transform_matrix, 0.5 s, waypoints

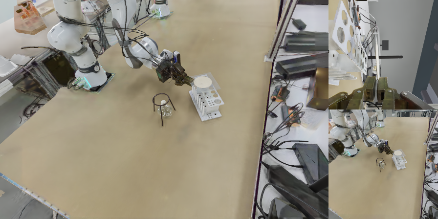R 636 19 145, 92 -38 0, 0 0 100, 2. Camera 858 -601 713, -35 56 -75, 90 41 -12
matrix: 0.384 -0.002 0.923 0.636 0.923 -0.004 -0.384 0.019 0.004 1.000 0.000 0.145; gripper: 0.002

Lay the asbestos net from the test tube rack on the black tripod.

matrix: 0.389 0.004 0.921 0.634 0.921 -0.004 -0.389 0.018 0.002 1.000 -0.005 0.157; gripper: 0.000
